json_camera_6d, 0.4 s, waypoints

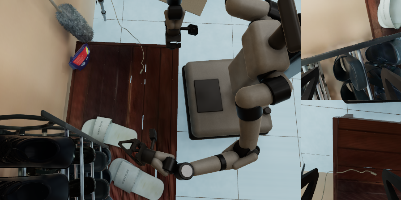R 101 -286 1236, 0 23 97, 4 97 -23, 89. L -103 194 1052, -89 -23 40, 25 51 83, 89. Base. Camera 1304, 0 -25 -97
{"right": {"position": [0.101, -0.286, 1.236], "rotation": [0.999, -0.037, 0.009, 0.038, 0.973, -0.229], "gripper": 0.089}, "left": {"position": [-0.103, 0.194, 1.052], "rotation": [0.394, -0.831, 0.391, 0.247, 0.506, 0.826], "gripper": 0.089}, "base": [0.000, 0.000, 0.000]}

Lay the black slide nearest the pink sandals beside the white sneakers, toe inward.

{"right": {"position": [0.101, -0.286, 1.236], "rotation": [0.999, -0.037, 0.009, 0.038, 0.973, -0.229], "gripper": 0.089}, "left": {"position": [-0.088, 0.304, 1.030], "rotation": [0.061, -0.952, 0.301, 0.063, 0.305, 0.950], "gripper": 0.089}, "base": [0.000, 0.000, 0.000]}
